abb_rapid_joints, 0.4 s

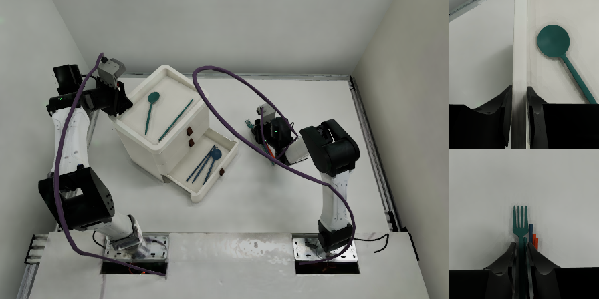R joints 23 122 48 52 -6 -2, 459 -103 23, 82 43 -38, 47 -88 0, 10. L joints 20 85 79 -39 43 34, 392 335 267, 71 -48 -51, -55 -83 1, 16. Camera -182 37 964, 50 -1 -87, 0 -100 2
T_ROB_R: MoveAbsJ [22.6,121.8,48.2,52.0,-5.7,-1.8], vmax, fine, tool0;
T_ROB_R: g_MoveTo 10.2;
T_ROB_L: MoveAbsJ [19.5,85.2,79.4,-39.4,43.4,34.4], vmax, fine, tool0;
T_ROB_L: g_MoveTo 15.9;

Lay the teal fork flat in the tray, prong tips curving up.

T_ROB_R: MoveAbsJ [22.6,122.5,49.9,50.0,-5.5,-1.6], vmax, fine, tool0;
T_ROB_R: g_MoveTo 10.0;
T_ROB_L: g_MoveTo 0.0;
